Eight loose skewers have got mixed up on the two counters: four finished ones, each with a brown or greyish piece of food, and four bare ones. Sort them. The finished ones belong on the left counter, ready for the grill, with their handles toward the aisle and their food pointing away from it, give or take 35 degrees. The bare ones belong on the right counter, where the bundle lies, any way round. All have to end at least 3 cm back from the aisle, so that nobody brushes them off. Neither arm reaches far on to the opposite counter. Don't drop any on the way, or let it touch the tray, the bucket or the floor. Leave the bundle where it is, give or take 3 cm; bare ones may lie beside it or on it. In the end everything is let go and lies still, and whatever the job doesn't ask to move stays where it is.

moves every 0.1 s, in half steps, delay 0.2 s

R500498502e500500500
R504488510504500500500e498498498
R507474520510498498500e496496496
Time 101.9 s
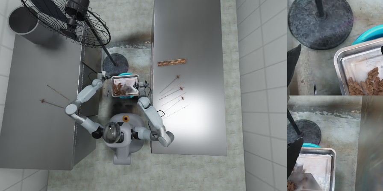C583 R487816330489561579599501513093e545774194 L385888364510582556598500481093e325796253

R513462529516498497500e496496494
R514450535520498497500e494494492
R514438539524496497500e492492492
R516426541528494493500e492492490
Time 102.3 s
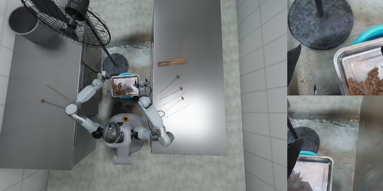C583 R488809335488552584599497515093e545773193 L385888364510582556598500481093e325796253

R516420539531492489500e491492488
R512414535533488485500e489490485
R511412529533484481500e487490485
R507414520531482477500e487490483
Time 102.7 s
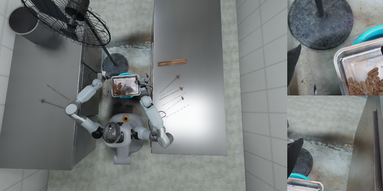C583 R490795342485536592597488520093e543772192 L385888364510582556598500481093e325796253

R503418512531480473500e485488483
R498428504530478467500e485488483
R498446494524476459500e485488481
R497466486520474455500e485488481
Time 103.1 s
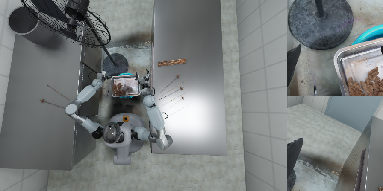C583 R489776346474516595586460530093e540769188 L385888364510582556598500481093e325796253

R501486478514474451500e483490479
R509512472509474444500e483490479
R524530467503476442500e483490479
R542552462497480440500e483490479
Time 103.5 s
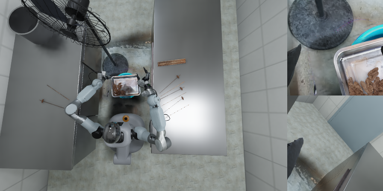C583 R487774341459519590556428540093e537767184 L385888364510582556598500481093e325796253

R560566459491482438500e483492479
R580576452485486437500e483492479
R603578447481492437500e483492479
R621578439477494439500e485494481
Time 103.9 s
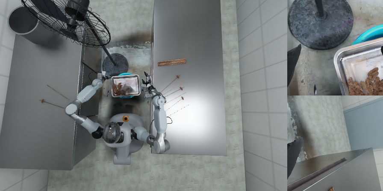C583 R496787333460541582516415550093e534765180 L385888364510582556598500481093e325796253

R635572434473498441500e485494483
R645560429470502445500e485494483
R646544423472504449500e487496483
R644532420472508453500e489496483
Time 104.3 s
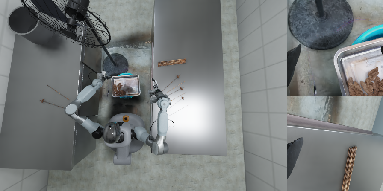C583 R526806317486573567473432568093e530764176 L385888364510582556598500481093e325796253

R634520420474508459500e489496485
R620510423476508463500e489498485
R603502431479510469500e491498488
R579496444483508477500e492498492
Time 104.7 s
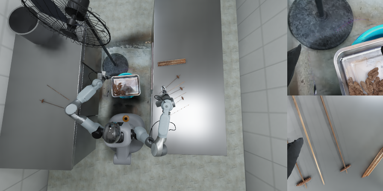C583 R551812302512584553459456580093e528763174 L385888364510582556598500481093e325796253

R558494457489506483500e494500494
R535494476494504490500e496500494
R512498491e498500498
R504498498
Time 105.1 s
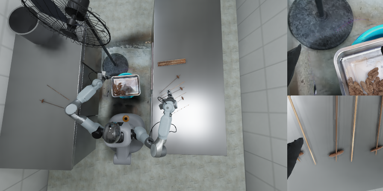C583 R567812291528586542458472586093e527763172 L385888364510582556598500481093e325796253

hold
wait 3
R508514508500500500460
R513530519500500500460
R513542523500500502460
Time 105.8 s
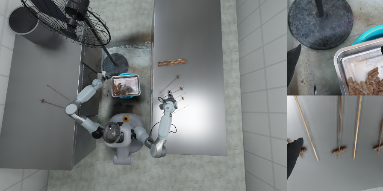C583 R568812291529586542458472586084e527763173 L385888364510582556598500481093e325796253

R513544523498500502460
R511540521498500502466
R509534518500500502478e529516513
R507526514500500500491e530518509
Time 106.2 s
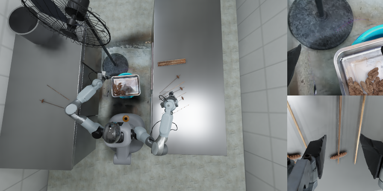C583 R571819296528586542458472586027e531764176 L385888364510582556598500481093e325796253

R500524508
R496520504
R496516502
R498514500
